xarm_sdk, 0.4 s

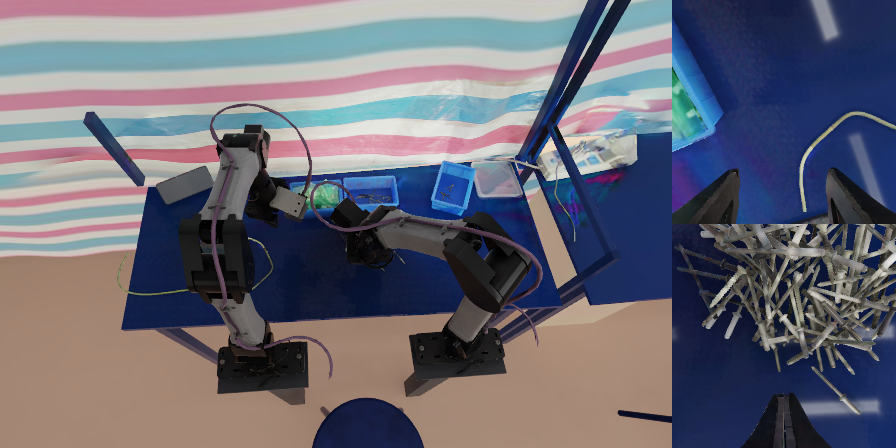R 235 -34 47, 20 2 -98, -6 -100 -3, 0. L 309 176 151, -5 -16 -99, -92 38 -1, 44. Camera -172 44 973, 48 -1 -88, -6 -100 -2
right.set_servo_cartesian([234.6, -34.5, 46.5, -178.3, -11.6, -3.6])
right.set_gripper_position(0)
left.set_servo_cartesian([309.3, 176.0, 151.3, -179.3, -9.7, -112.6])
left.set_gripper_position(413)

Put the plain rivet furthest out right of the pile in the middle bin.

right.set_servo_cartesian([240.5, -34.1, 42.6, -178.7, -12.7, -4.3])
left.set_servo_cartesian([302.9, 176.3, 147.3, -180.8, -10.2, -112.3])
left.set_gripper_position(424)
